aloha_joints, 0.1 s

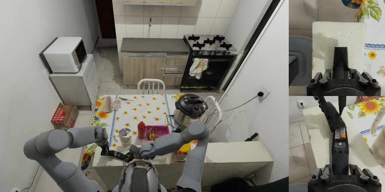R joints -140 -69 86 123 110 -20 23, 330 109 172, 20 54 -82, 94 -34 0, 42. L joints 95 65 -31 -120 104 -13 -34, 357 243 210, 0 -8 -100, 100 5 0, 39. Camera -101 3 1313, 70 -4 -72, -3 -100 3
[1.651, 1.128, -0.547, -2.094, 1.820, -0.230, -0.591, 0.39, -2.442, -1.201, 1.494, 2.146, 1.925, -0.349, 0.403, 0.41]

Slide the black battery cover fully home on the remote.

[1.702, 1.195, -0.636, -2.068, 1.989, -0.109, -0.642, 0.23, -2.442, -1.201, 1.494, 2.146, 1.925, -0.349, 0.403, 0.24]
